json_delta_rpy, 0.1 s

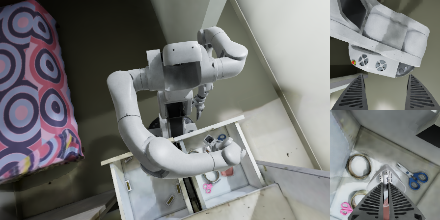R 94 173 84, 7 5 -100, -59 81 0, 12. L -214 184 -268, 37 -15 -92, -90 -31 -31, 119. Base. Camera 20 -102 1055, -23 3 -97, 14 99 0

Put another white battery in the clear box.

{"right": {"position": {"x": 0.7, "y": -2.0, "z": -5.0}, "rotation": {"roll": -0.3, "pitch": -0.3, "yaw": 0.2}, "grip": 0.00}}
